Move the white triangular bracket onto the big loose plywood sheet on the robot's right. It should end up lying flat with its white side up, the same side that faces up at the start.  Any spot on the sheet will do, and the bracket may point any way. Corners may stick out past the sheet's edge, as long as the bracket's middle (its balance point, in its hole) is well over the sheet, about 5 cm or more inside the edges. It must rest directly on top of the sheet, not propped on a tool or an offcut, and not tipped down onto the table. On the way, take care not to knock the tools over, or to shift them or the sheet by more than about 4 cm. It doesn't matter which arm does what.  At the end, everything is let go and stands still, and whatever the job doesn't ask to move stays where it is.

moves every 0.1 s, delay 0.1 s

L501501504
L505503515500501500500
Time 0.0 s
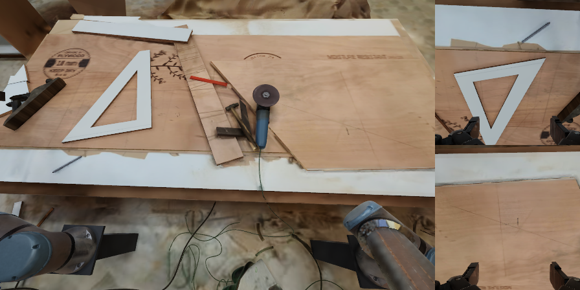C565 R657584318503589546400500506087 L350584329500588547400499501088

L511506533500503500500
L517512554500505499500
L523520576501507499500
L526531596501509498500
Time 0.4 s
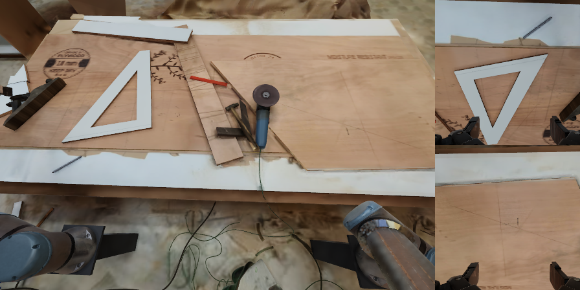C565 R657584318503589546400500506087 L352585336501588547400499503088

L526544614501510498500
L520538592501508498500
L517551601502509498500
L514566607502510498500
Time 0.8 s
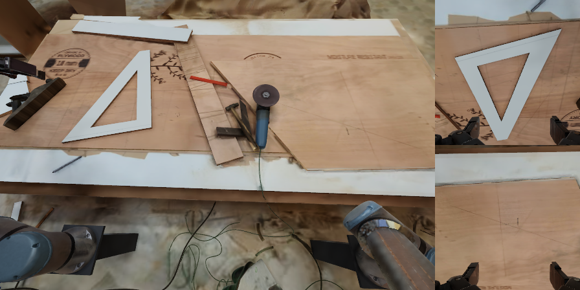C565 R657584318503589546400500506087 L357594359505588548401501510088

L510556586502508499500
L506572595503509499500
L501588598503510499500
L499574578503508499500
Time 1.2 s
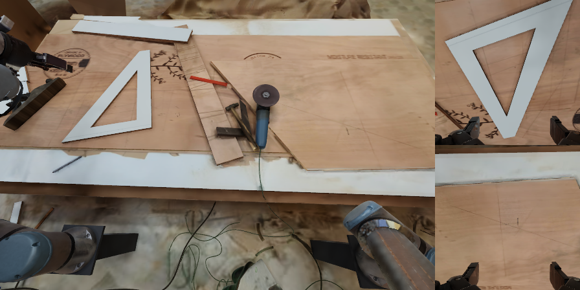C565 R657584318503589546400500506087 L360608382510587549402501518088

L495590582503510499500
L490602580504510499500
L491583562503508499500
L487594560504509499500
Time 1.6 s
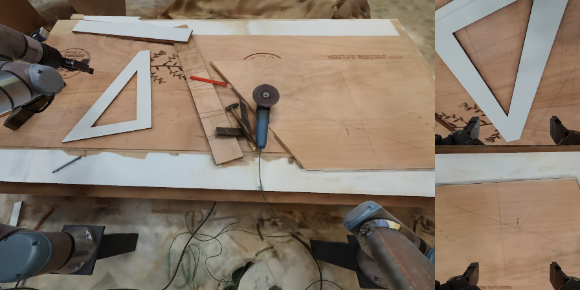C565 R657584318503589546400500506087 L358632405515585550404501526088

L484600554504509499500
L482605549505509499500
L481603542505508499500
L482591532504507500500
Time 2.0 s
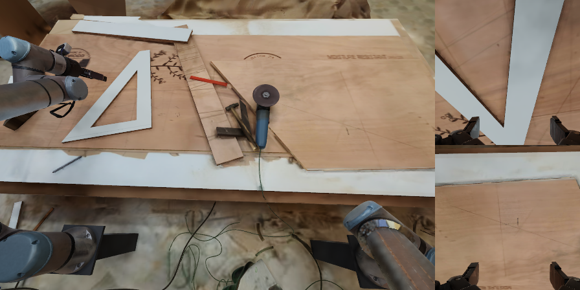C565 R657584318503589546400500506087 L355652416519584551405501532088

L486570522503505500500
L490546513502504500500
L494527507
L497514503
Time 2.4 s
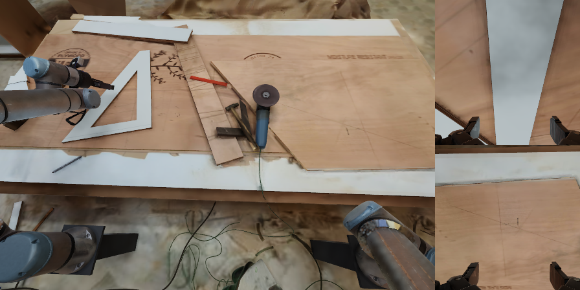C565 R657584318503589546400500506087 L352670422521582553407500537088

L499507502
L500503501
hold
hold
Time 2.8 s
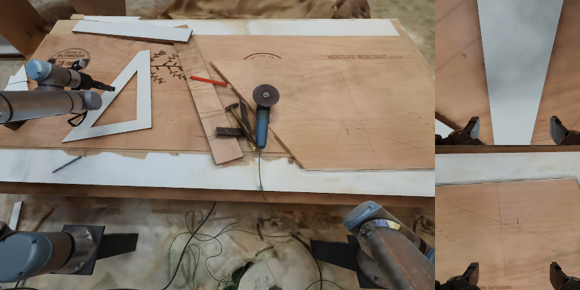C565 R657584318503589546400500506087 L351673423522582553407500538088

hold
L500505502
L500509503
L501512503
L501513503
L501513503
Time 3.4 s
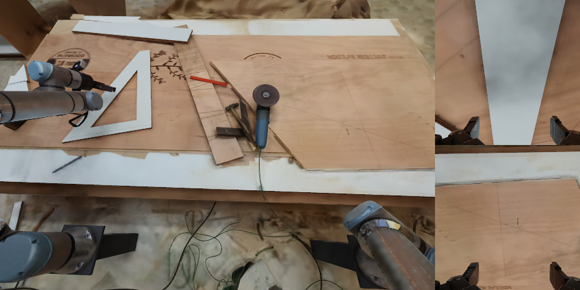C565 R657584318503589546400500506087 L351674423522582553407500538088

L501513503
L501512503
L501511503
L501510503
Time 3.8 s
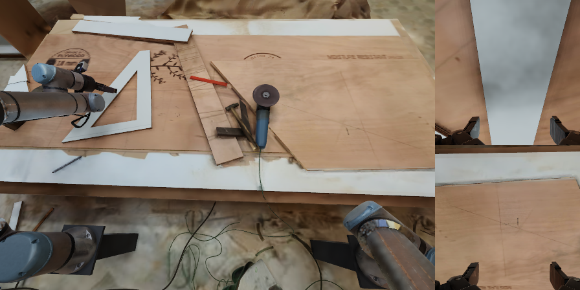C565 R657584318503589546400500506087 L351677424522582553407500538088

L501509502
L501508502
L501507502
L501506502
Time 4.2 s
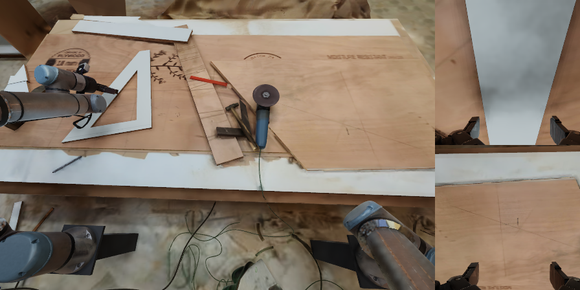C565 R657584318503589546400500506087 L351680424522582553407500538088

L501506502
L501505501
L501505501
L501504501
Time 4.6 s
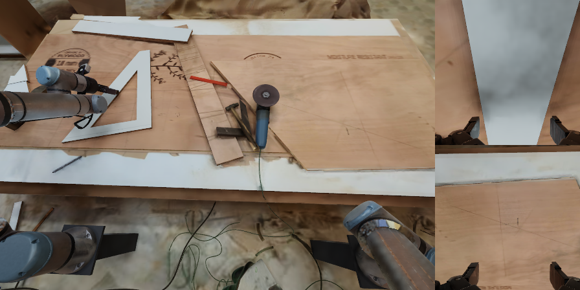C565 R657584318503589546400500506087 L351681425522582553407500538088

L501504501
L501504501
L501504501
L501504501
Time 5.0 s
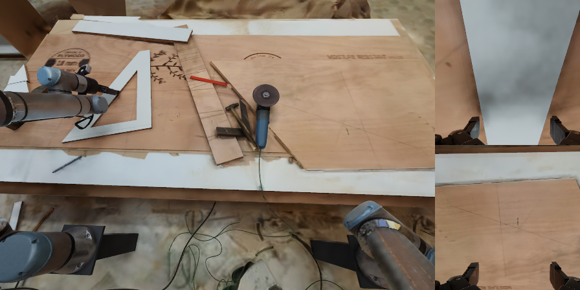C565 R657584318503589546400500506087 L351682425522582553407500538088

L501504501
L501504501
L501505501
L501504501
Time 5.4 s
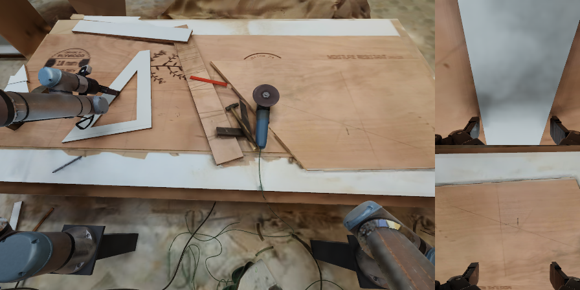C565 R657584318503589546400500506087 L351683425522582553407500538088

L501503501
L501502501
hold
hold
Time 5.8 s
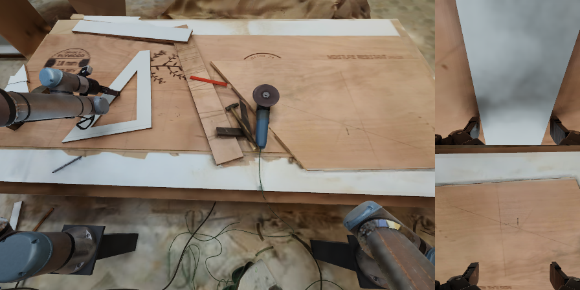C565 R657584318503589546400500506087 L352684425522582553408500538088

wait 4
L499499500500499500460
L499499500500499500460
L499500500500499500460
L499499500
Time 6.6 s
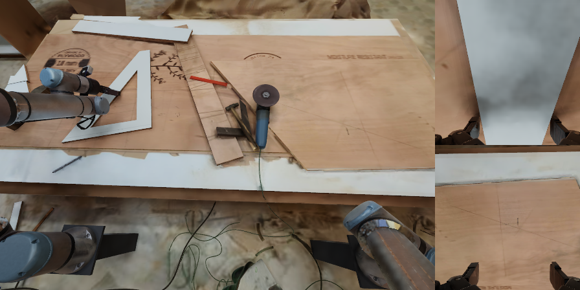C565 R657584318503589546400500506087 L352684426522582553407500538083

L499500499500500500460
L499500499500500500460
L500500499500500500460
L500500499
